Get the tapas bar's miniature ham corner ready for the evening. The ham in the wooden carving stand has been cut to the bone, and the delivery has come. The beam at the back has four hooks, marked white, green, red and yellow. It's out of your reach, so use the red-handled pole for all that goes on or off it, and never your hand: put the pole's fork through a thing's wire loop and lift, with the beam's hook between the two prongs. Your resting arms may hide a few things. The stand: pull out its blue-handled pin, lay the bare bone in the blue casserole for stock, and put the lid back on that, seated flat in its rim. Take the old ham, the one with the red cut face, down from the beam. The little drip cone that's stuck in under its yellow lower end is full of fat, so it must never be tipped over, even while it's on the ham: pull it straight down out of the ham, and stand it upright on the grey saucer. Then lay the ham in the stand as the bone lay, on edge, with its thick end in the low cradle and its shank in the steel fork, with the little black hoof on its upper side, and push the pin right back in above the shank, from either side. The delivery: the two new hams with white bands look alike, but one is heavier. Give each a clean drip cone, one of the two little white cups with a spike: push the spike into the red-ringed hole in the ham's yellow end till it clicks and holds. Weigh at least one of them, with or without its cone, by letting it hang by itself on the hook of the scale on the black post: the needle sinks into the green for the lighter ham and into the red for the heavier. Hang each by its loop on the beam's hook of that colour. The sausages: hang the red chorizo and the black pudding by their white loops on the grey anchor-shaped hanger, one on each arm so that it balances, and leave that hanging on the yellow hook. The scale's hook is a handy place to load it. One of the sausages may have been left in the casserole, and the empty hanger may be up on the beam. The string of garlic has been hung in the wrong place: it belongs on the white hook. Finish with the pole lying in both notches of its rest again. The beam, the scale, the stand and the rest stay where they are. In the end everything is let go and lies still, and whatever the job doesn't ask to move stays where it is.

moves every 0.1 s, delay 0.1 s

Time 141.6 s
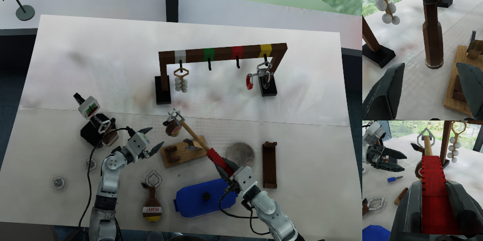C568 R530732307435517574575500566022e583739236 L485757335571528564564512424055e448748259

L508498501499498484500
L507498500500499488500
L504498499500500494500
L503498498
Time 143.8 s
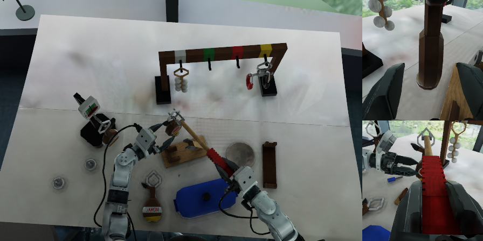C568 R529732307435517574575499566022e583739236 L494760341573518565567499425055e456749263

L510502509
L507503506
L506503505
L507502506
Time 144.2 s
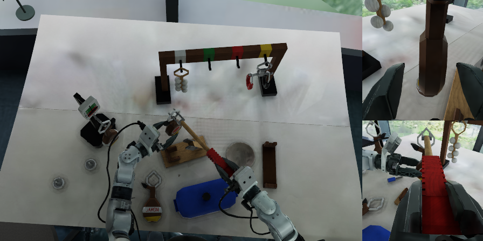C568 R529732307435517574575499566022e583739236 L496761343573519566567499426055e459748266

L508501507
L508501506
L506501504
L505501502
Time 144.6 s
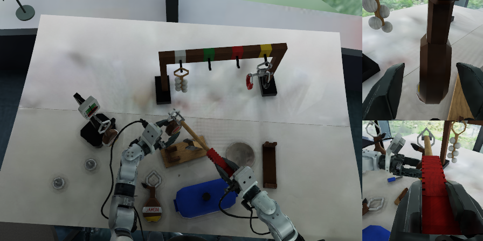C568 R529732307435517574575499566022e583739236 L498762345573519566567499426055e461746267

L504500502
L503499501500500501460
L503498501500501501460
L504498500500501501475
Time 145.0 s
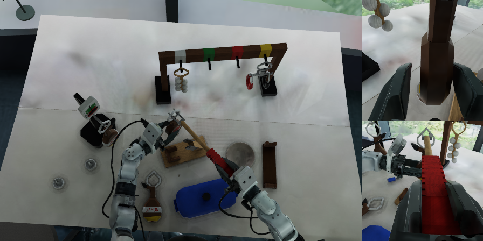C568 R529732307435517574575499566022e583739236 L498762345573519566567499426033e462746268

L503499500500501500489
L502499501500500500489
L501499501500500500489
hold
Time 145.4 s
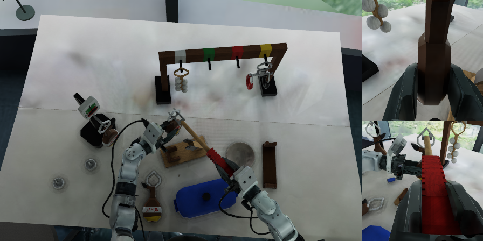C568 R530732308435517574575499566022e583739236 L499762345573519565567499426026e462746268

hold
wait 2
R499506500
R499510500
R500512499
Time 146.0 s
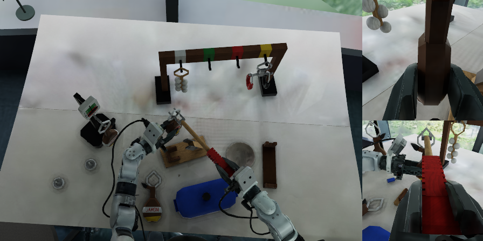C568 R530732308435516575576499565022e583739236 L499762345573519565567499426026e462746268

R501513498
R504512497
R506510495
R508508493
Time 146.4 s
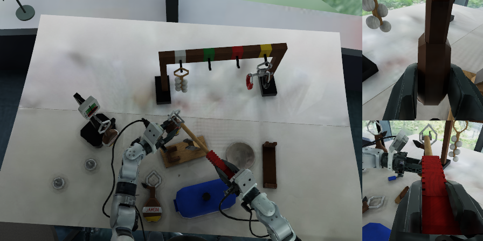C568 R530736306434515574575500566022e582740233 L499762345573519565567499426026e462746268

R511505492
R516503486
R522503481500502499490
R529508491500508499490
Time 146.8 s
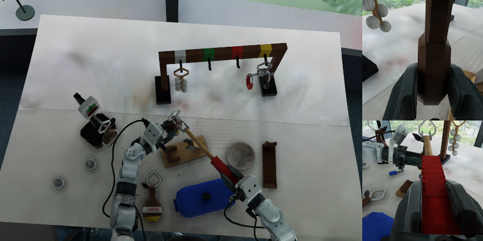C568 R534738302435516574575501566022e583740227 L499762345573519565567499426026e462746268

R534511503501514499490
R527511508501513499490
R530516509500515499490
R533519510500518499490
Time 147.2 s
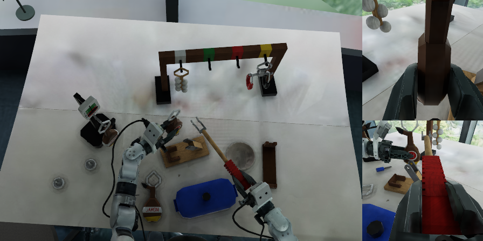C568 R544741301445515582583501556022e582741219 L499762345573519565567499426026e462746268

R530518509499516499490
R530519509498516499490
R532521510498517499490
R528521508498515499490
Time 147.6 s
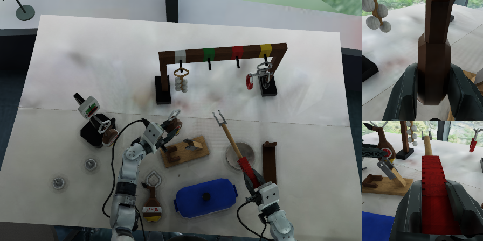C568 R554746304462514591592500539022e579744216 L499762345573519565567499426026e462746268

R529522508498515499490
R532523508498517500490
R528521507497515500490
R528520507498515499490
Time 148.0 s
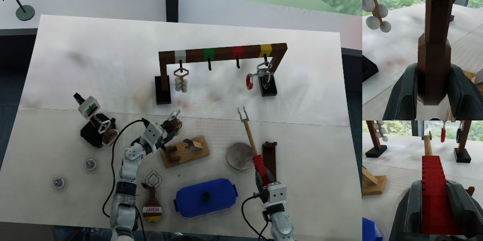C568 R565752307480514597598501520022e576747215 L499762345573519565567499426026e462746268

R528520508498515499490
R527520507498515499490
R520520505498511499490
R515519503498509499490
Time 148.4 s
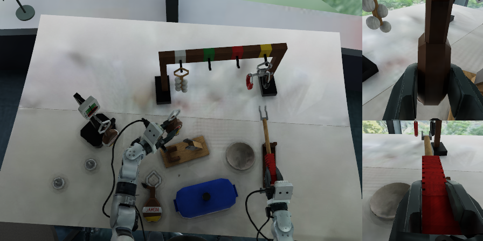C568 R575757310497515599600501502022e573750217 L499762345573519565567499426026e462746268

R512518502498507499490
R509515502498505499490
R505513501498503499490
R501512500
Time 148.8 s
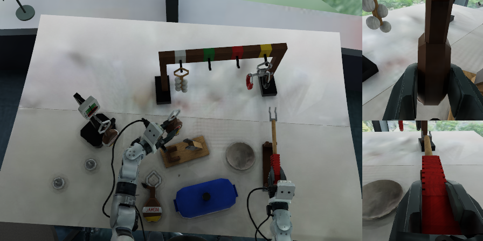C568 R579762311506515599600501494022e571752218 L499762345573519565567499426026e462746268

R498513499
R497512499
R497512500
R497510500
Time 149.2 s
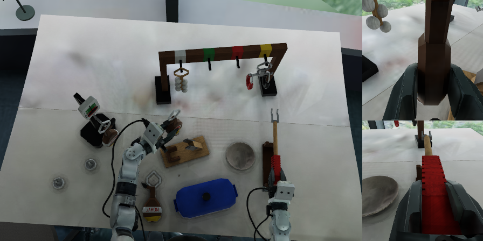C568 R580765311508515598600501492022e570753218 L499762345573519565567499426026e462746268

R497508499
R497505499
R496504499
R496504499
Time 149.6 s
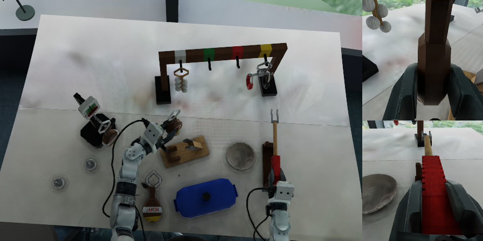C568 R581766311508515599600501492022e570753219 L499762345573519565567499426026e462746268

R496504499
R498503499
R499502499
hold
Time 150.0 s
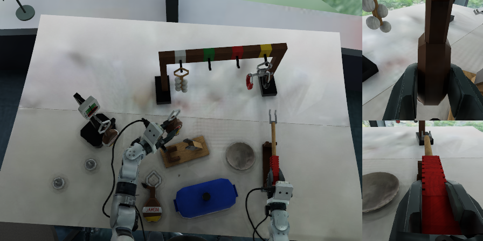C568 R580767311507516598600501493022e570753219 L499762345573519565567499426026e462746268

hold
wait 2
R500507500
R500512499
R501513499
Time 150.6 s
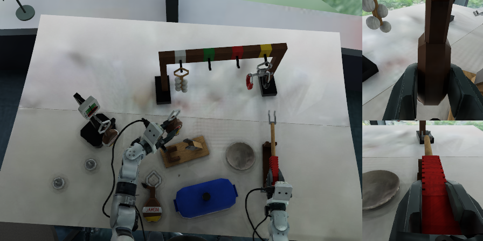C568 R580768310507517598600500493022e570753219 L499762345573519565567499426026e462746268

R500510500
R500508501501500499490
R499508501
R499508501
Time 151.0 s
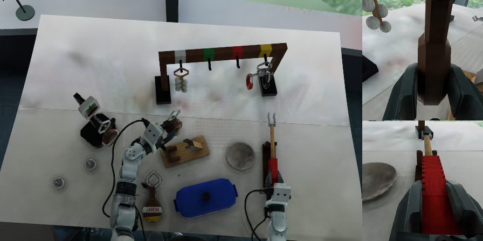C568 R580772310508517598600499492022e568754219 L499762345573519565567499426026e462746268

R499508501
R499508501
R499506501
R499503501
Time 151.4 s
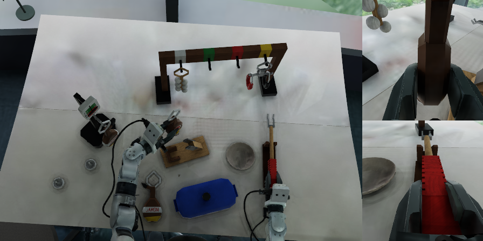C568 R580775310508517598600498493022e567755220 L499762345573519565567499426026e462746268

R499502501
hold
hold
hold
hold
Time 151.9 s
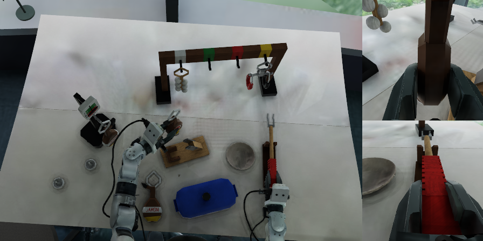C568 R580775310507516598600499493022e567755220 L499762345573519565567499426026e462746268

hold
hold
R500501499500500501525 L495495492500504500490
R500501499500500501525 L490490485501509500490
R500501499500500501519 L487486478500513500490
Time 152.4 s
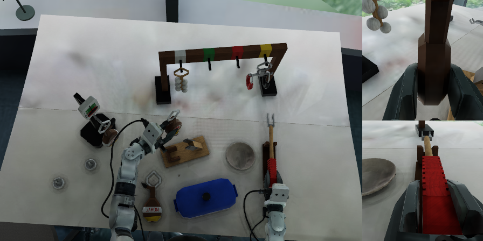C568 R580775311507516599600499493035e567755220 L498761344575519564565500424026e460746268

L487485475500514500490
L488485474499514499490
L491484473499514499490
L494485474499514499490
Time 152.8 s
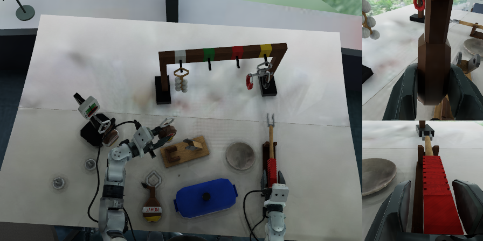C568 R580775311507516599600499493045e567755220 L493755336585519550550501414026e454745265

L497485473499514499490
R500489497 L502485473499513499490
R500477493499500499500 L506485473499513499490
R495466492499497499513 L512484474499513499490
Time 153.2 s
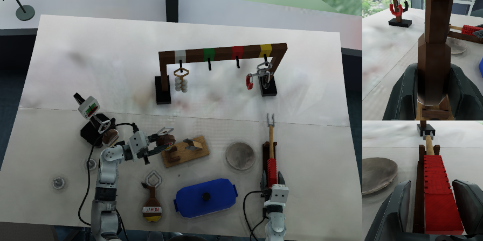C568 R579774309506517598600499494045e568754219 L494749327592519534534501406026e450743264

R492461493500494499513 L515485474499513499490
R483470495499487499506 L520487473498513499490
R477479497498482498500 L523488474498513500490
R473485498497479497500 L525489475498512500490
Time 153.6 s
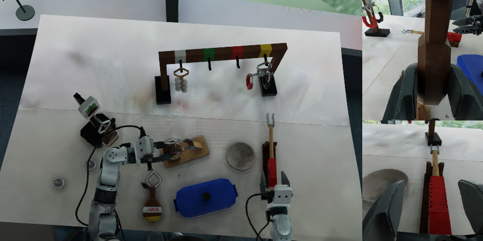C568 R575763307497518598600497504058e573749215 L500743317597518518518502402026e449743264

R473487497497478497500 L526489477498512500490
R474487497497478497500 L528488478498512499490
R474487498497479497500 L529488479498511499490
R474486498497479497500 L525491482498509499490
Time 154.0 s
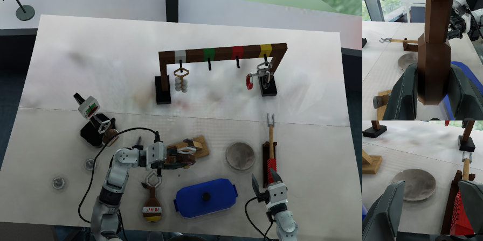C568 R565759307471523593595494531058e579744217 L510738309598518502502502400026e450742265

R474487497496478497500 L521493485498507500490
R473488496496478497500 L512497492498504500490
R474489496496478498500 L504499497
R476490497496479498500
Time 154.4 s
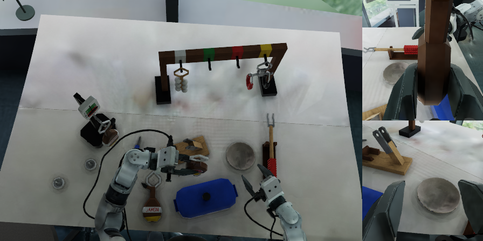C568 R555754306447528580582492557058e583739222 L516735303598518493493501400026e453742267

R477491497495479497500
R477491496495479496500
R477491496495479497500
R477491496495479497500 L499501502
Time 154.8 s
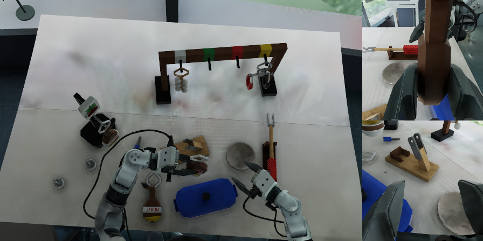C568 R545750305428533561562492578058e585736231 L517735303598518493493501400026e453742267

R478491497495480497500
R478492497495480496500
R479492497495480496500
R489496499497488496500
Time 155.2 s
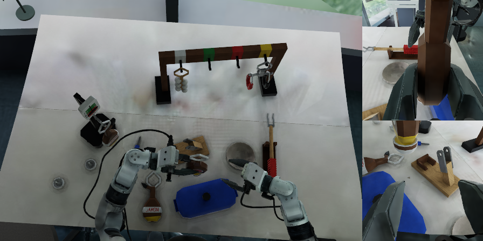C568 R535745304415537537537495593058e585732241 L516735304598518493493500400026e453742267

R491498499497490497500
R490496500497490498500
R489492502498489498500
R493495502498493498500
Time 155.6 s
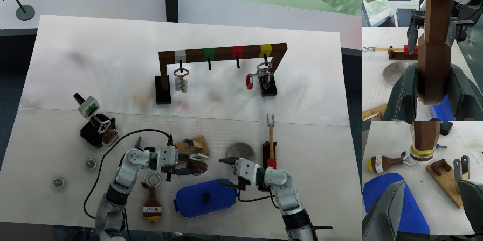C568 R529744303411541520521497598058e583731248 L516735304598518494494500400026e453742267

R495496502499494498500
R495495502500495499500
R495494502500495499500
R495493502500495499500
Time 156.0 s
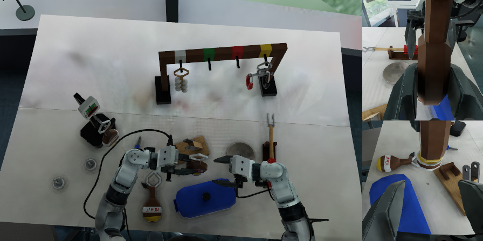C568 R526743302410543511512500599058e581730253 L516735304598518494494500400026e453742267

R495493503500495499500
R497494503500496499500
R499495504
R501495504
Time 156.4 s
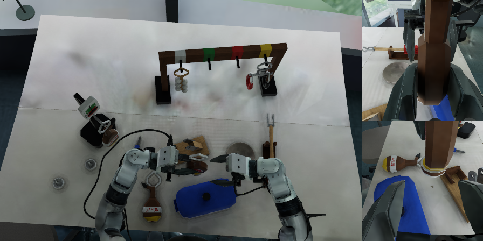C568 R524742302410544504505501600058e579729256 L516735304598518494494500400026e453742267

R501495504
R501495504
R501495504
R501495503
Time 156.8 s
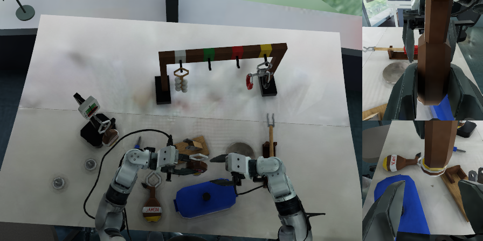C568 R524742302410544504505501600058e579729256 L516735304598518494494500400026e453742267

R500496502
R500497502
R501498501
hold
